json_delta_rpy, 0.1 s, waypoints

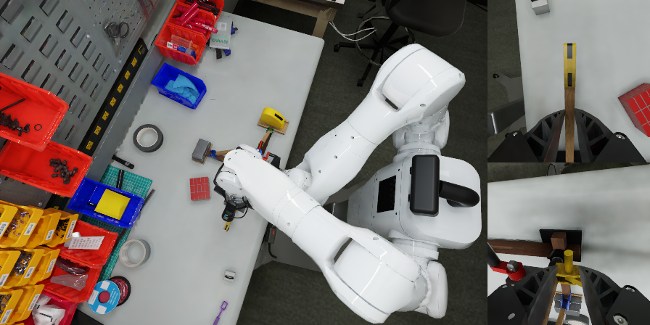R 395 -27 72, 41 -22 -89, 21 97 -14, 24. L 448 100 112, -1 19 -98, 98 -19 -4, 11. Camera 406 179 966, 6 -26 -96, -98 -22 0

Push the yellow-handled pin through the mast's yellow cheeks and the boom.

{"right": {"position": {"x": -22.2, "y": -10.3, "z": 30.3}, "rotation": {"roll": 0.2, "pitch": 0.3, "yaw": 0.2}, "grip": 0.32}, "left": {"position": {"x": 0.4, "y": 2.2, "z": -5.7}, "rotation": {"roll": -1.6, "pitch": 0.3, "yaw": 0.2}, "grip": 0.00}}
